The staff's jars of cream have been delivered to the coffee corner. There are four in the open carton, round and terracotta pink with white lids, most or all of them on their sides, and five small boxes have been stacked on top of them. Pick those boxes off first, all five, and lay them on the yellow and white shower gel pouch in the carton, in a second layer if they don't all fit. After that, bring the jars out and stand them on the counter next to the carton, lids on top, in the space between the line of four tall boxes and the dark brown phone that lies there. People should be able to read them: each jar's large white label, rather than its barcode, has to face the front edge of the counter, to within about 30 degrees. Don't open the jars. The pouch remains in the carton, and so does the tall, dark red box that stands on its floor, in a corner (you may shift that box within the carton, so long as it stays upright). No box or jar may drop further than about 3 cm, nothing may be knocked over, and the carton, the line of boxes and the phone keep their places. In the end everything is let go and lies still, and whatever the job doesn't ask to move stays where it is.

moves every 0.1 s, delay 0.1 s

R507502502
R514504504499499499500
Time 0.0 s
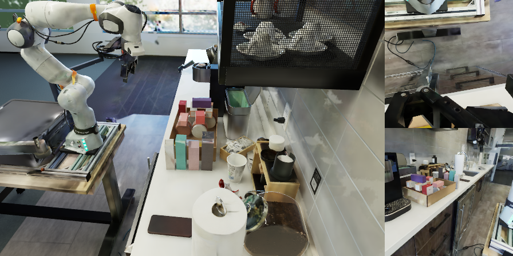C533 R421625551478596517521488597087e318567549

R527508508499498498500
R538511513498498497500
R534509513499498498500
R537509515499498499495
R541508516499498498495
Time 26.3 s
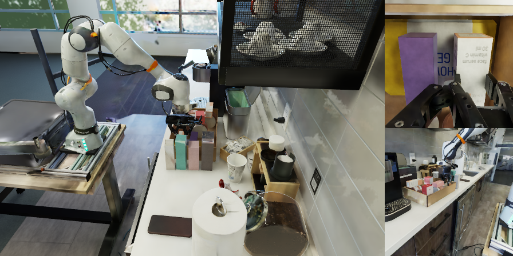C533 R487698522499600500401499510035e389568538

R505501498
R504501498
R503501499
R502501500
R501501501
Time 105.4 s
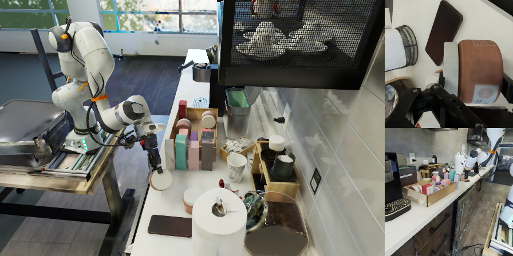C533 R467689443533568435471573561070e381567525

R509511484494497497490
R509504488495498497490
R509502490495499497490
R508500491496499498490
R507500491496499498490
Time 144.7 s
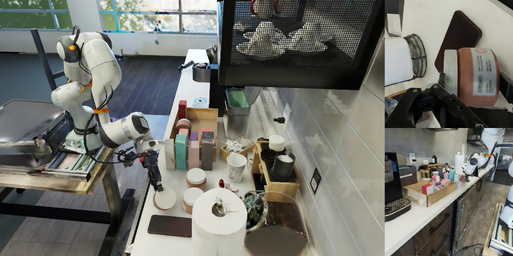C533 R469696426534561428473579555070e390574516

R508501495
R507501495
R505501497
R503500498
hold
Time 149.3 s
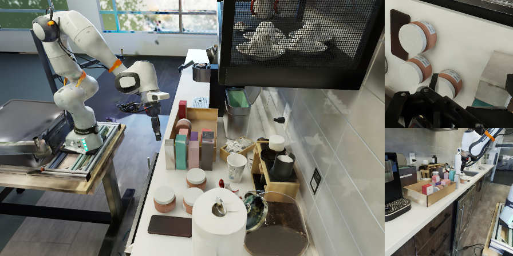C533 R465669480517589458489544589087e355559543

R495496540508505506500
R498499542509506506500
R501501547510507507500
R500502538508506507500
R502504539508506507500
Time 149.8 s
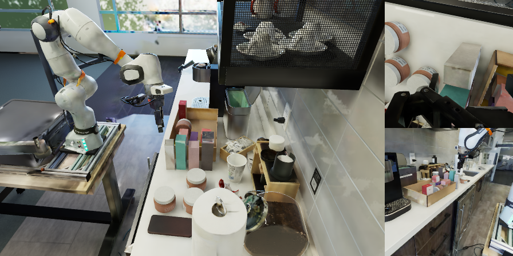C533 R466666495513594470493531595087e352559545

R504507540508506507500
R507510546509507507500
R506510537507506506500
R507511538506507507500
R507513540507507507500
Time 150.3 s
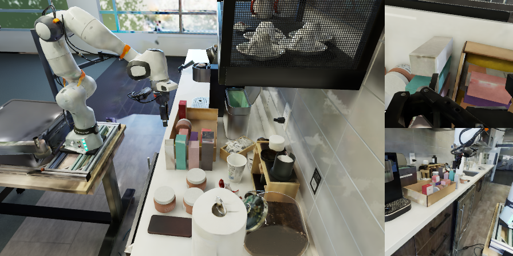C533 R471667509510597480497521598087e355559545

R509514545508508507500
R506513537506507507500
R506514537505506507500
R507516539505506507500
R509518545506507507500
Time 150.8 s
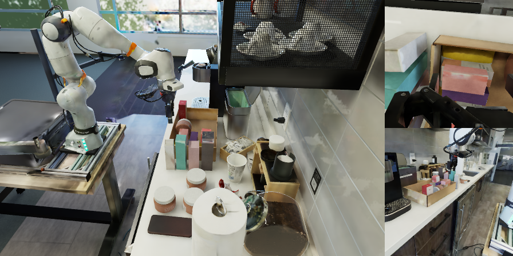C533 R476670522508599488501511599087e361559545

R505516537505506507500
R506516537505506507500
R507517539505506507500
R509518543505506507500
R506516537503505507500
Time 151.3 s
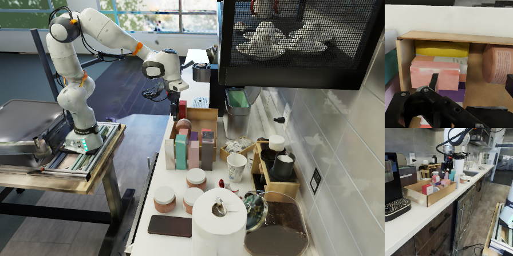C533 R481674536506600496505504600087e367560545

R506515534502504507500
R505514530502504506500
R504513528501504506500
R502512525501504506500
R500511522501503506500
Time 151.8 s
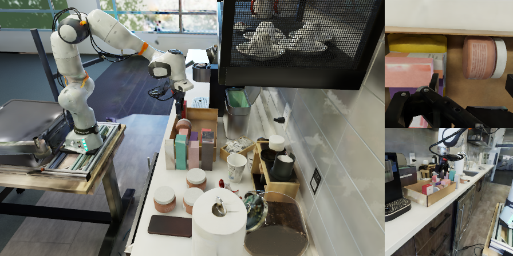C533 R486677546505600500507500600087e374561546

R498510517500503505500
R497509515500503505500
R496509514500503505500
R497509514500503505500
R497509515499502505500
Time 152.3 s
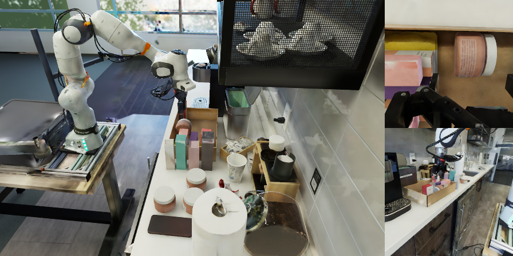C533 R488678550504600501508499600087e377562546

R497509515499502505500
R496509513499502505500
R495508510499503505500
R493508507499503505500
R492507506499503505500
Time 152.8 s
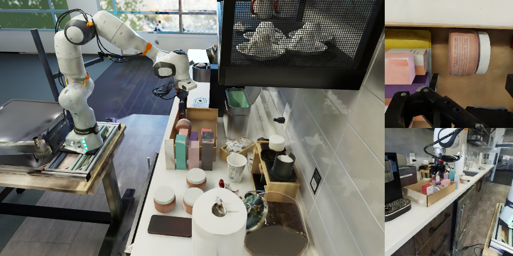C533 R490679553504600501508499600087e379563547

R492507506499502505500
R492507506499502505500
R493506505499502504500
R495504503499501503500
R497502500
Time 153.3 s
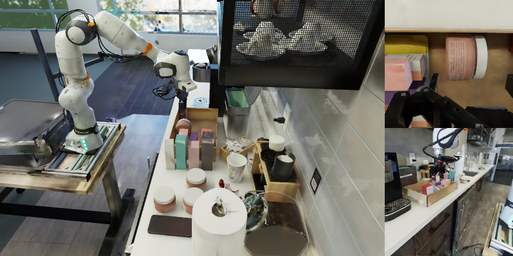C533 R488680555501600501510499599087e379563547

R499500498
R500499497
R500499497
R500499498
hold
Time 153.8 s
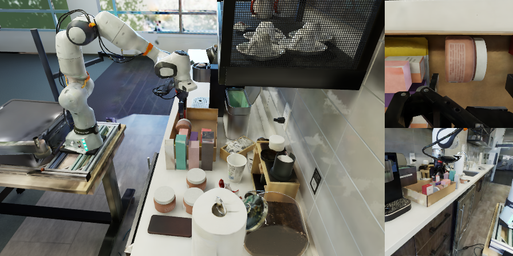C533 R488681555500600501510499599087e380563547

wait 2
R499505499
R499511499
R499521499
R499530499
R500537499
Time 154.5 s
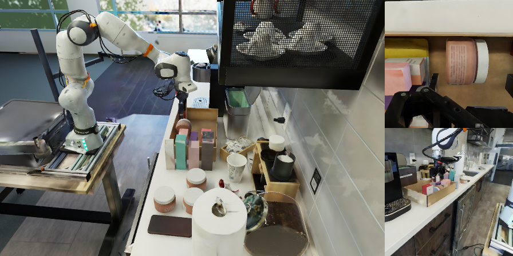C533 R488683555499600500510500600087e381564547

R501540499
R501535499
R501529499
R501519499
R500512499
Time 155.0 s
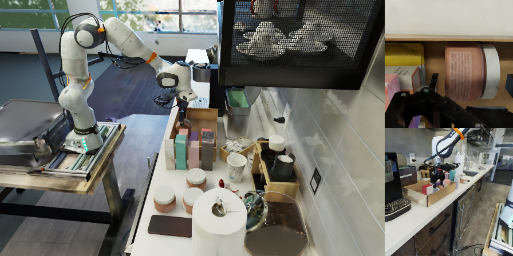C533 R488695555498600500510500600087e388566547

R500507498500500497460
R500506498500500497460
R499505498500500498460
R499505498500500498460
R499505499500500498460
